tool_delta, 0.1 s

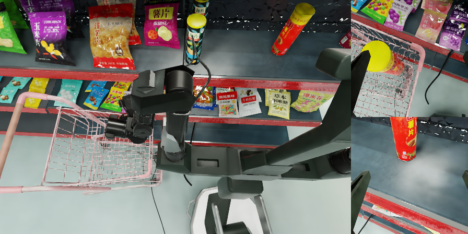R 567 516 466, -31 31 90, 95 3 31, 106. L -167 687 334, -22 64 74, 95 -2 30, 106. Camera 693, -1 91 41, 100 1 0

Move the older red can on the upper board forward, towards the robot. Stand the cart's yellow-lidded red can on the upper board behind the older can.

R515489525502501499500 L474467503500508488500
